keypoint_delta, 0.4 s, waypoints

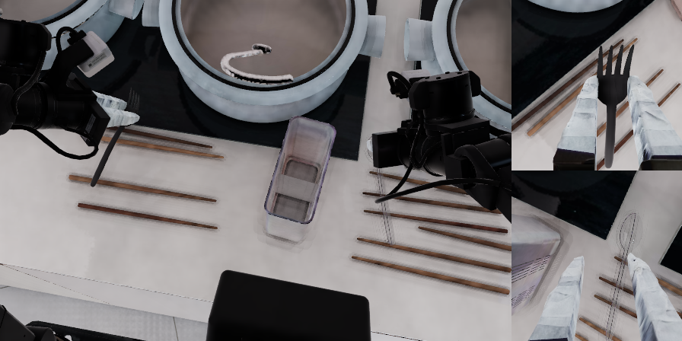R 193 771 307, -27 85 45, 96 20 21, 39. L -187 727 335, 63 72 29, 61 -23 -76, 25. Camera 884, 0 95 32, 100 0 0

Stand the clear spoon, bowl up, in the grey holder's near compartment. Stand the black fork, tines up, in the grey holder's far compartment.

R491522527523524476535515467 L574456483540430507581416476
